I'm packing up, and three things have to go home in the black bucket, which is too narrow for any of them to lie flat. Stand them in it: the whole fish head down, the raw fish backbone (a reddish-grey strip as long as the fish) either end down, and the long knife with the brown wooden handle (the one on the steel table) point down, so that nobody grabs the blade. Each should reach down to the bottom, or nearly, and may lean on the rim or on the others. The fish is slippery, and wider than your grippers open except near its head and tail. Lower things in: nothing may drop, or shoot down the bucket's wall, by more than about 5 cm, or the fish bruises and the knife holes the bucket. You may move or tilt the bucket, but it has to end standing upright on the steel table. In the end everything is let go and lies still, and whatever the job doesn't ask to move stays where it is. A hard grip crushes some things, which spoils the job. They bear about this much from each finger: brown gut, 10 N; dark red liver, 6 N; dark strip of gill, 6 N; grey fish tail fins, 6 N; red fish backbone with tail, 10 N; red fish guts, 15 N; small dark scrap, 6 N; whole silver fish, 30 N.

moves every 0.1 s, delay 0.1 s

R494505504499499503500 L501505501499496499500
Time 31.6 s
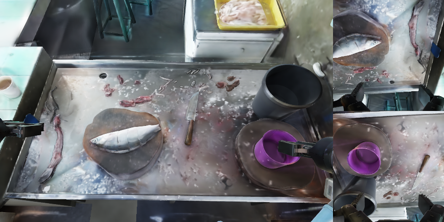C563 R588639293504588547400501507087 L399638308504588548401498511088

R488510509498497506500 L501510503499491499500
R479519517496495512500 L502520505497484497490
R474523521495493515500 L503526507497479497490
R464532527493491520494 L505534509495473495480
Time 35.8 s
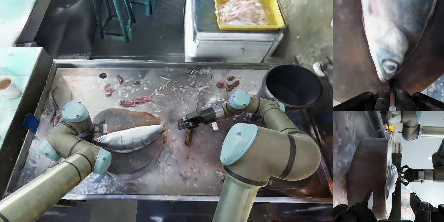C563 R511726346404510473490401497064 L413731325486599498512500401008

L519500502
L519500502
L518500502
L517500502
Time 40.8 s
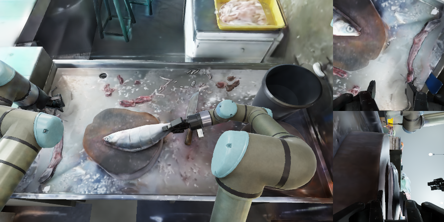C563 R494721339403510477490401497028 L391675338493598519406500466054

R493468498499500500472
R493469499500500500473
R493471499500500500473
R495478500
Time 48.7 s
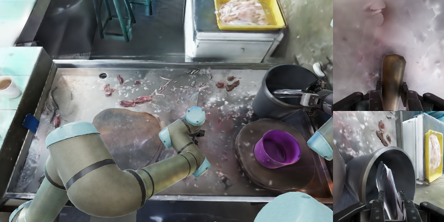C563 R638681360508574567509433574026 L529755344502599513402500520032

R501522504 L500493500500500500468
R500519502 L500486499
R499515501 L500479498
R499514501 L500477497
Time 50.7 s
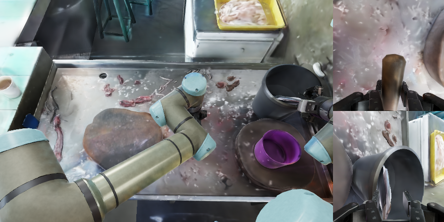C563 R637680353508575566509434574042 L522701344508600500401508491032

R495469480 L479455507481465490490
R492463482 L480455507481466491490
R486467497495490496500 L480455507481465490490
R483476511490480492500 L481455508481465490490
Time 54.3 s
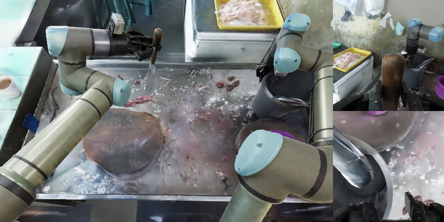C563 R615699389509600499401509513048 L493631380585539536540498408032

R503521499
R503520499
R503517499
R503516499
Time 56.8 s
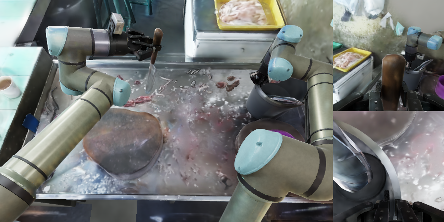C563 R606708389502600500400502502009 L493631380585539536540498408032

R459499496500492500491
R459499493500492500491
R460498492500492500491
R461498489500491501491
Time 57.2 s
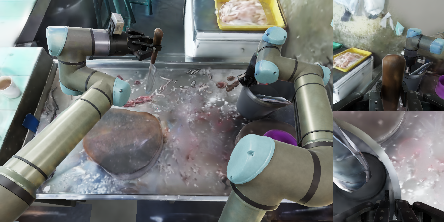C563 R592708386502600500400502491009 L493631380585539536540498408032

R460498488500491500491
R461499486500491500492
R462499485500491500492
R464498482500490501492
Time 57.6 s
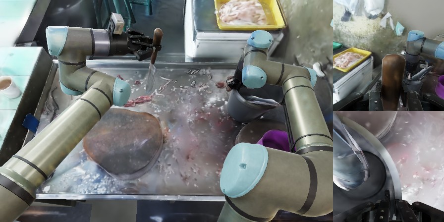C563 R579708381502600500402502480007 L493631380585539536540498408032

R464498481500490501492
R465498479500490500493
R466499478501491500493
R467499476501491500493
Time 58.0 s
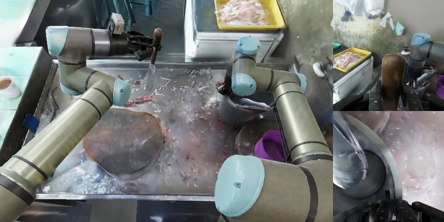C563 R566708373502600500405502468007 L493631380585539536540498408032

R467498476500491501493
R468498474500490500493
R469499473500490500493
R471499472500490500493
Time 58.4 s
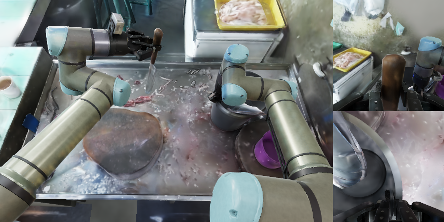C563 R556708364502600500410502457006 L493631380585539536540498408032

R472499472500491501493
R473498470500491501493
R473498469500491500493
R474499469500490500493
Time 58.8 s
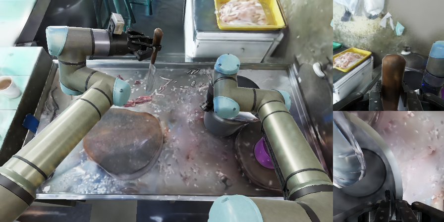C563 R546708353501600500415501447007 L493631380585539536540498408032

R475499469500491500493
R477499469500491500493
R477499469500492500493
R481498473500492500493
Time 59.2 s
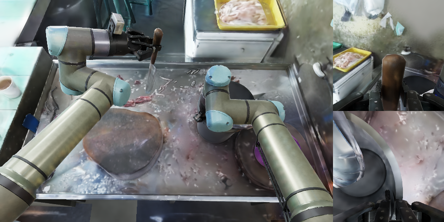C563 R538708342501600500422501438006 L493631380585539536540498408032

R483498475500494501493
R486499480500495501493
R488499483501496500493
R491499488501496500493
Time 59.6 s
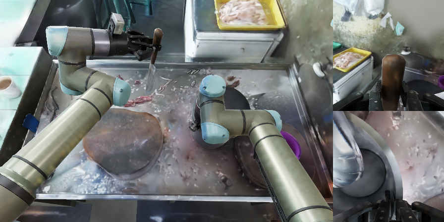C563 R534708334501600500426501432006 L493631380585539536540498408032

R493499490
R496499495
R497499498
R498499500
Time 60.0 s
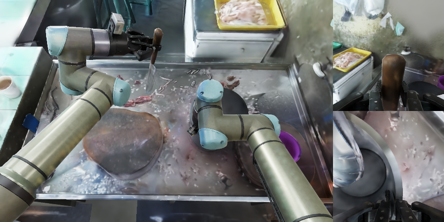C563 R532708331501600501428501431006 L493631380585539536540498408032

R498499500
R498499500
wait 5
R500499500500500500537
R500499500500500500537
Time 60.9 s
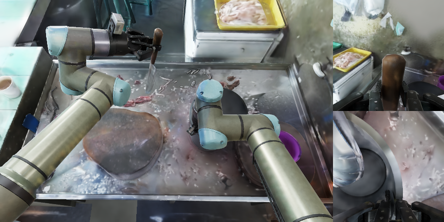C563 R532708331501600501428501431006 L493631380585539536540498408032

R501499500500500500537
R501500500500500500526
R501491500500500500513
R501483500
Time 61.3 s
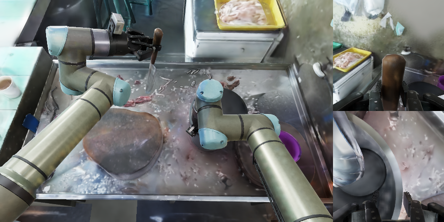C563 R532706331501600501428501431043 L493631380585539536540498408032

R501469500
R501463499
R503448495
R505440491
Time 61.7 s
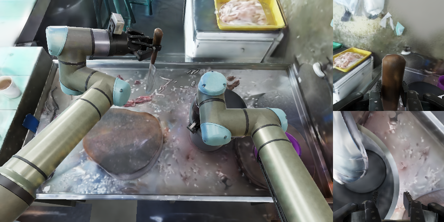C563 R532694331501600501428501431043 L493631380585539536540498408032

R509429488
R510427486
R519426485503500502500
R527430484505500505500
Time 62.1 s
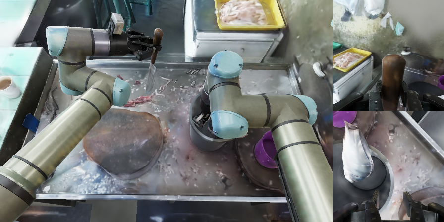C563 R536667326500600501428501431043 L493631380585539536540498408032

R544439484509499509500
R553447485511499511500
R564458485514499513500
R567464486515500514500
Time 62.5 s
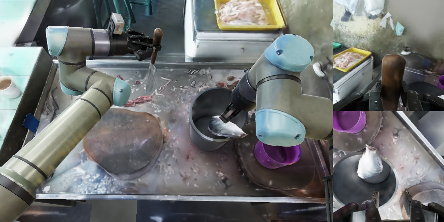C563 R557645320484597517429501430043 L493631380585539536540498408032

R570469486516499515500
R569469487516499516500
R566470488515499515500
R563470489515500514500
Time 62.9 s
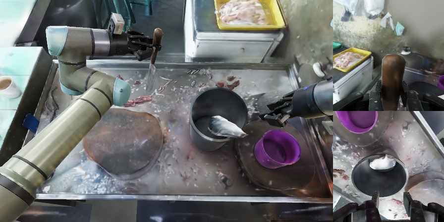C563 R579635317467589532429500429043 L493631380585539536540498408032

R553476490512500511500
R545481492510500510500
R531487495507499507500
R523490496505500505500
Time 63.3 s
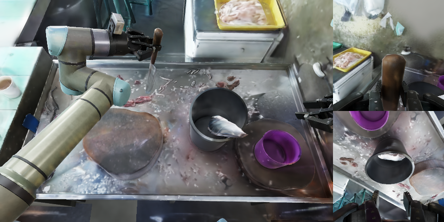C563 R596627314456578544429500429043 L493631380585539536540498408032

R511496498502500502500
R506499499
hold
hold
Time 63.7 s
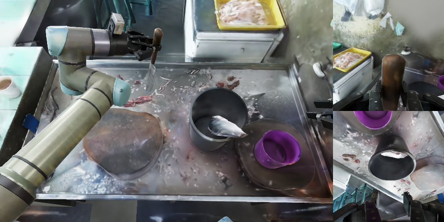C563 R599626314455577545429500429043 L493631380585539536540498408032

L508499497500501500490
L516498494500502499490
L530496489500504499490
L538495487500505499490
L552493482500507499490
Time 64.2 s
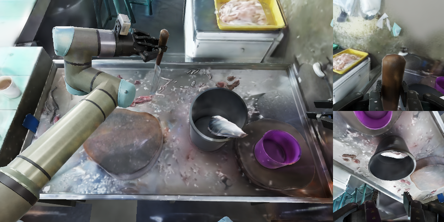C563 R599626314455577545429500429043 L502630377587538532536498407032

L560493480500507499490
L569492476500508498490
L573492475500509498490
L576491474500510498490
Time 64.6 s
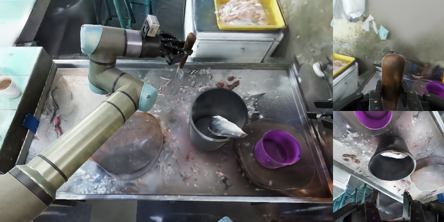C563 R599626314455577545429500429043 L526627370590536523526497403032

L576491474500510498490
L576491473500509498490
L575491474500509498490
L575491474500509499490
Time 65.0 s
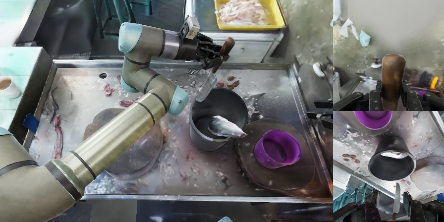C563 R599626314455577545429500429043 L554624361593534512514497401032

L575492474500510499490
L571494475500509499490
L566495478500508498490
L552505488499505499490
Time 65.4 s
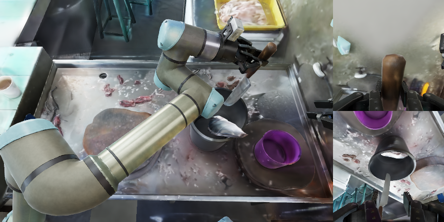C563 R599626314455577545429500429043 L580621353594533502503497400032

L542513496
L527516502
L520512502
L509506501
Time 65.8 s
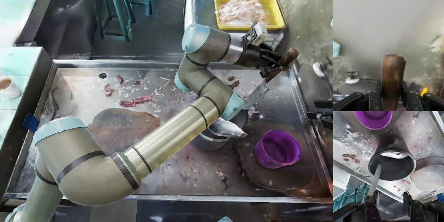C563 R599626314455577545429500429043 L593626352595533499500496400032

L504503500
hold
hold
L500508500
L499516500500501500490
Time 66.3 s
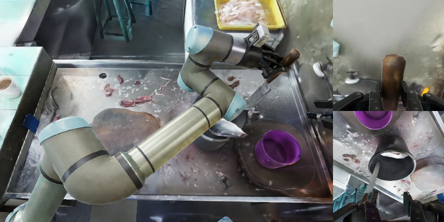C563 R599626314455577545429500429043 L593627352595532499500496400032

L499531500500502501490
L500541500
L499548501499502502490
L498548500
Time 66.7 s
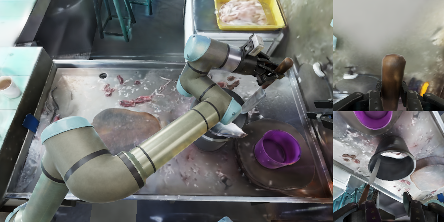C563 R599626314455577545429500429043 L593640352594533497499496400032

L496547500
L496546500500501501490
L494543500
L493542499
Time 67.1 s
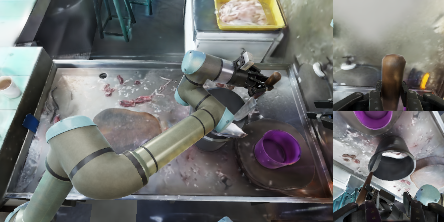C563 R599626314455577545429500429043 L592656352594535496497495400032

L493540499
L494538499
L494533500
L494531500
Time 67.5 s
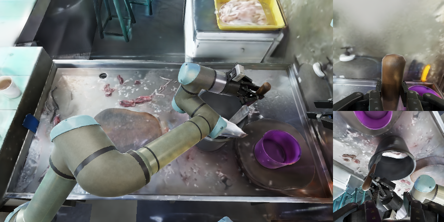C563 R599626314455577545429500429043 L590670352594535496497495400032

L495528500
L496527499
L497523500
L497521500
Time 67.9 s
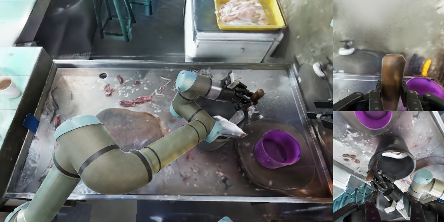C563 R599626314455577545429500429043 L588679351594535496497495400032

L499517501
L501515500
L502508500
L501503500
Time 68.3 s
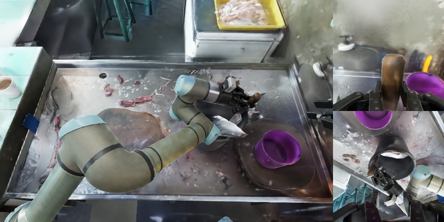C563 R599626314455577545429500429043 L588684352594535496497495400032

hold
hold
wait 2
L500499501500500500521
L500499500500500500521
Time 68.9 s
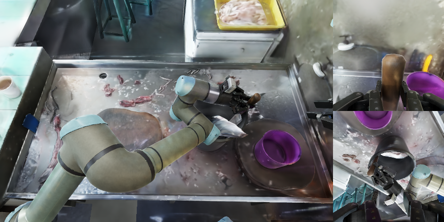C563 R599626314455577545429500429043 L588684351594535496497495400032

L500500500500500500521
L500500500500500500516
L493495500
L486490501
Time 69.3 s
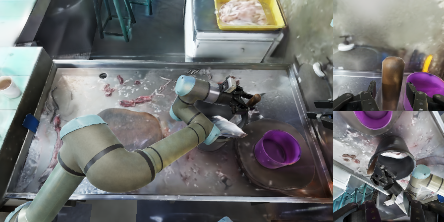C563 R599626314455577545429500429043 L588684352594535496497495400053

L476480502
L471474502
L464467502
L460463503
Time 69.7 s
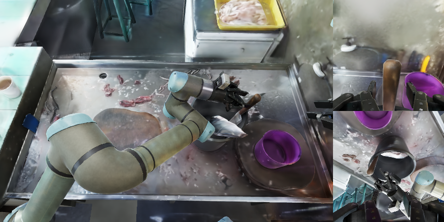C563 R599626314455577545429500429043 L578677352594535496497495400053

L455455504
L452451504
L445451502502502500500
L440455501503503501500
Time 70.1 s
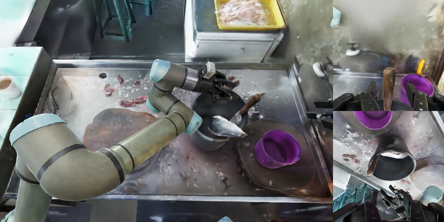C563 R599626314455577545429500429043 L561660353593535495497495400053

L429470496506508504500
L423482491509512506500
L415502485513517508500
L414512482515520509500
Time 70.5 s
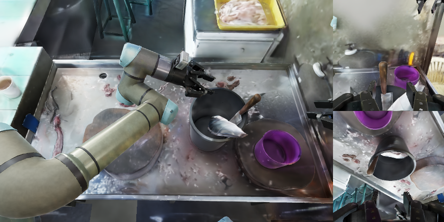C563 R599626314455577545429500429043 L534653350589543487483505402053

L412520480516521510500
L412520480516522511500
L412521479516521511500
L412521480516522511500
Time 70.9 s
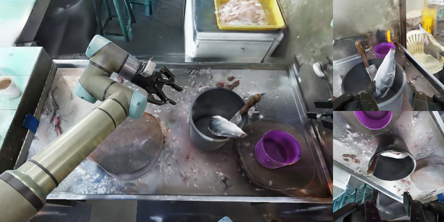C563 R599626314455577545429500429043 L502661342576559473455518412053

L412522480516521510500
L412522481516522510500
L412522481516521510500
L412522481516521511500
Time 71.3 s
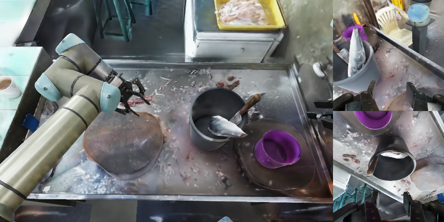C563 R599626314455577545429500429043 L466671333557576468428526436053

L411522481516521511500
L411521481516522511500
L411522481516522511500
L412522481516521511500
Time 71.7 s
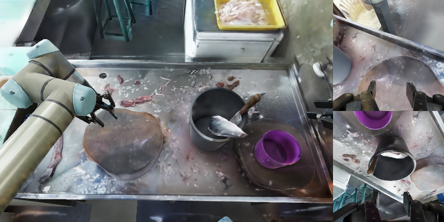C563 R599626314455577545429500429043 L438678326539587471412525460053

L412522481516521511500
L412521481516521511500
L412522481516522511500
L412522482516521511500
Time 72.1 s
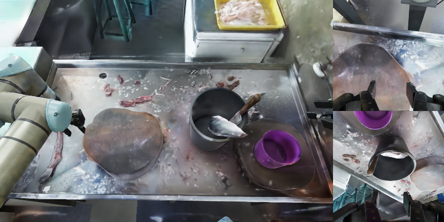C563 R599626314455577545429500429043 L406686318518597481402517489053

L414527482515520510500
L416531482514519510500
L427547482511515508500
L436559483509512506500
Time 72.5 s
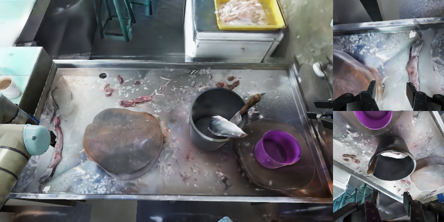C563 R599626314455577545429500429043 L376698311503600496401503516053

L453573484504506503500
L463578485502503501500
L476573488
L480565490
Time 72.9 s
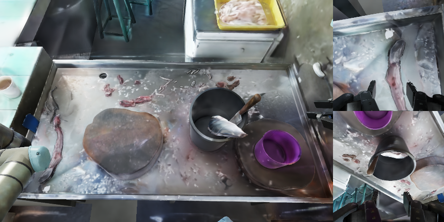C563 R599626314455577545429500429043 L361725305500600501402500521053

L490552494
L495545496
L500532499
L500524499
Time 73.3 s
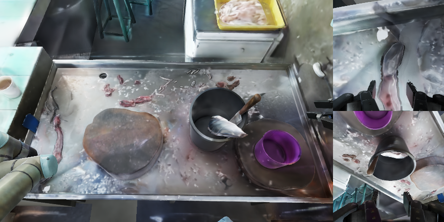C563 R599626314455577545429500429043 L358742304500600501402500521053

L500512499
L500505499
hold
hold
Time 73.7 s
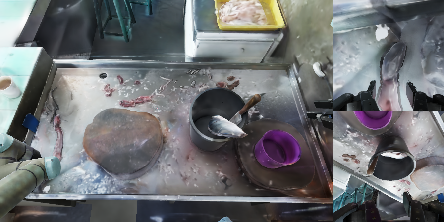C563 R599626314455577545429500429043 L358745304500600500402500521053

L500507497499502500500
L500513495499504500500
L500518495499503500500
L500517498
L500516499
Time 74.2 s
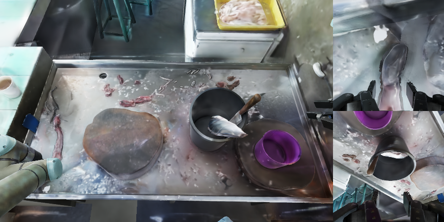C563 R599626314455577545429500429043 L358750303500600500403501524053

L500515499
L500512499
L500510500
L500505500
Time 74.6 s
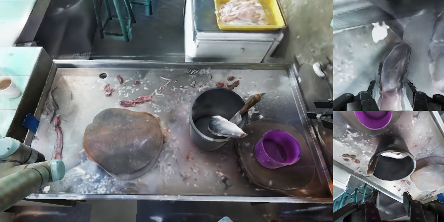C563 R599626314455577545429500429043 L358755303500600500403501524053

L500503499
hold
hold
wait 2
L500500500500500500479
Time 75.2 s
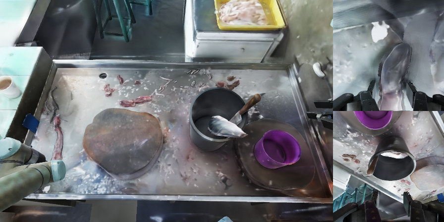C563 R599626314455577545429500429043 L358755303500600499403501524053

L500499500500500500479
L500499500500500500479
L500499500500500500493
L500501501
